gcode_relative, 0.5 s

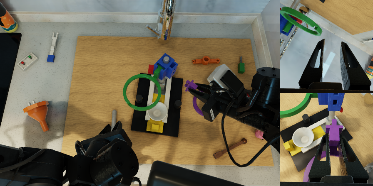R 435 -20 176, 37 77 -51, 90 -44 0, 12. L 288 154 192, 76 4 -65, -42 80 -43, 19. Camera 194 62 706, 34 10 -93, 27 -96 0

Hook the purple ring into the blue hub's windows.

T1 G91 G1 X6.7 Y15.8 Z3.6 A0.0 B-0.1 C0.4 S0.0
T2 G91 G1 X0.0 Y0.0 Z0.0 A0.0 B0.0 C0.0 S19.6
